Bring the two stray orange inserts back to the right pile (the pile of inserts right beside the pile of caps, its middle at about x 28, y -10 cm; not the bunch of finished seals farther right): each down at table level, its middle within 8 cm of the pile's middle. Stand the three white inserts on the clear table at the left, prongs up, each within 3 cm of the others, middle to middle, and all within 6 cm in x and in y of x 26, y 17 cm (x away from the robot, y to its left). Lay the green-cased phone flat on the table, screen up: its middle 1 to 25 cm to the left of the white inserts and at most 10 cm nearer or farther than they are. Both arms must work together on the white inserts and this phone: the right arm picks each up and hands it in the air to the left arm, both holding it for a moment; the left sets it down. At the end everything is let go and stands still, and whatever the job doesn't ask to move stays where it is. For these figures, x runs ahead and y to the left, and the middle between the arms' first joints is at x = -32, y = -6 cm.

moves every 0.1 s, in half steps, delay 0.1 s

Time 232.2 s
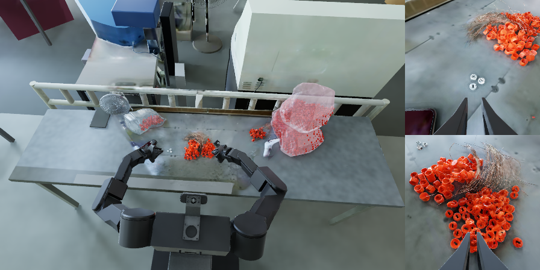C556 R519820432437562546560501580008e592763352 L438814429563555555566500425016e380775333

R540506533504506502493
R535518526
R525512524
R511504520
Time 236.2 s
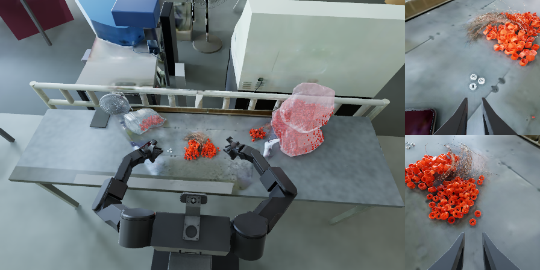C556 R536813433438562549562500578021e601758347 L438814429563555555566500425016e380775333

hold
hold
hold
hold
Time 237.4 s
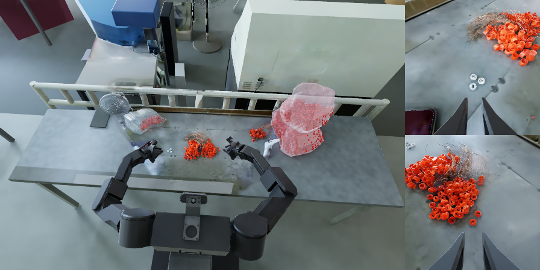C556 R536813433438562549562500578021e601758347 L438814429563555555566500425016e380775333

done
